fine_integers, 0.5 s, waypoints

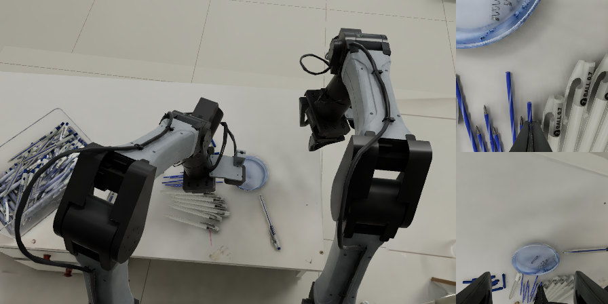R 371 -200 138, -5 23 -97, -98 -18 1, 60. L 310 30 20, -2 -12 -99, -100 3 2, 1. Camera -35 -16 839, 46 -1 -89, -2 -100 0
37087,-20048,13827,-22887,19177,2760,5996,31014,2956,1958,21223,-21758,1056,149

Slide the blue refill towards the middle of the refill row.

37084,-20052,13807,-22888,19176,2758,6007,31014,2957,1958,21223,-21758,1056,1648
